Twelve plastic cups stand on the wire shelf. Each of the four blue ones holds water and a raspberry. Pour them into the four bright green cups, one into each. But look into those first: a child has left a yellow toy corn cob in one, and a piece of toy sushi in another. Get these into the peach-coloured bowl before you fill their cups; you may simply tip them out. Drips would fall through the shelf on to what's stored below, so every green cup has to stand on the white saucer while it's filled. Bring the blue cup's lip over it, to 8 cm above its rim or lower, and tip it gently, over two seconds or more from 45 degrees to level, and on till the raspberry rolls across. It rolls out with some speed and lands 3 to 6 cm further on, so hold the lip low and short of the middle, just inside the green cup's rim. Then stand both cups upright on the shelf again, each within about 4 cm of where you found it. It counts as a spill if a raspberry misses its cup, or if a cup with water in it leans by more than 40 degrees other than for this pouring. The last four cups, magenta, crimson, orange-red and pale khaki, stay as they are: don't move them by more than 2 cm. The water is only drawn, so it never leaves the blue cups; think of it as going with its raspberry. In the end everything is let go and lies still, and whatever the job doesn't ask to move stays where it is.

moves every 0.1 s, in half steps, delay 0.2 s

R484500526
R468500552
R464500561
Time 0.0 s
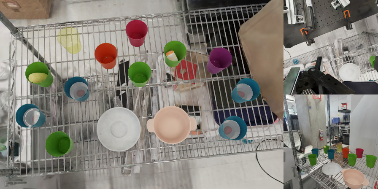C575 R487597205500599489403503523089e509522096

R453498577503498500500
R447498588507496501500
R443496596510494500500
R441494599510494500500
R442494600513494500500
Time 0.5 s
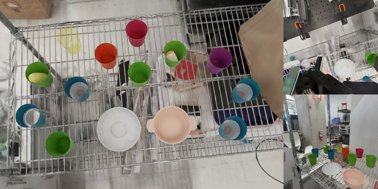C575 R480598216500600492402501520089e508521105

R444494601513492500500
R447494601513492500500
R447494601514492499500
R447494601514492499500
R445494602514492499500
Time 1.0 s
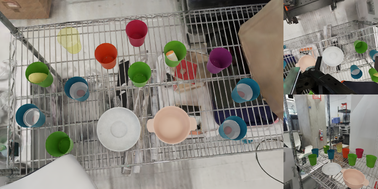C575 R470598232498600499401498515089e506520117

R443494603514492499500
R443494603513492500500
R443496603513492500500
R444496604513492500500
R444496604513492500500
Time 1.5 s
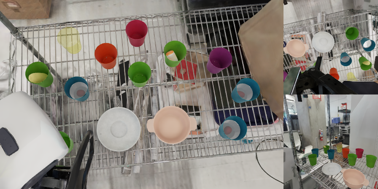C575 R461598248497600507400496508089e504522130

R443494606514492499500
R441494604516492500500
R441494604514494501500
R441494604514494501500
R441494604514492501500
